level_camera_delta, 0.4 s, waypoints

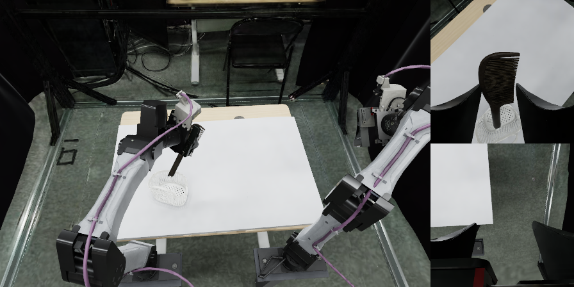R 446 607 424, -3 86 52, 100 -1 6, 87. L -75 672 475, 56 55 62, 74 2 -68, 53. Camera 923, 0 83 56, 100 -1 0

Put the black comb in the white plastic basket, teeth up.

R500500500 L493491496501497495459
